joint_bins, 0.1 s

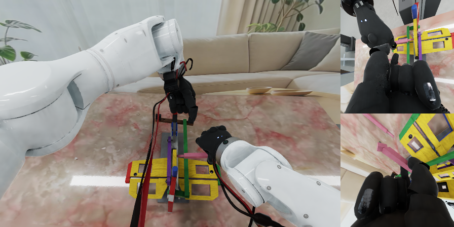R joints -73 -38 45 -127 -67 20 44, 396 -136 176, -4 25 -97, -100 0 4, 10, tips 8 -146 183, 14 -154 178, -26 -133 97, -14 -131 88, 7 -125 77. L joints 2 -94 2 -34 -24 32 -73, 459 -82 277, -84 -38 -39, 37 13 -92, 23, tips -41 134 191, -33 151 184, -41 124 94, -31 126 85, -12 122 85. Camera 96 -12 689, 68 -1 -73, 0 -100 1

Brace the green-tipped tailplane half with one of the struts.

128 127 127 127 125 130 130 0 128 128 128 128 128 128 128 128 128 128 128 128 128 128 128 128 128 128 128 128 128 128 74 128 128 128 128 128 128 128 128 128 128 128 128 128 128 128
